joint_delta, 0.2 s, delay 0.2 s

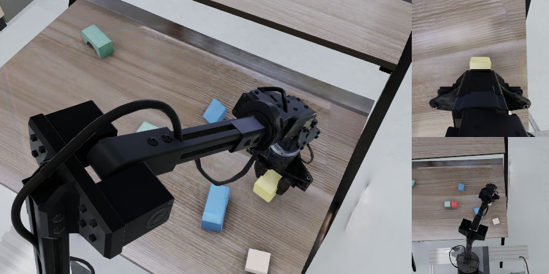R joints -22 17 15 1 58 -12, 312 -117 50, 0 1 -100, -19 -98 -1, 30. Camera 25 -164 592, 47 26 -85, 49 -87 0

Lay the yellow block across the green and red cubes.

R500494499497501503495
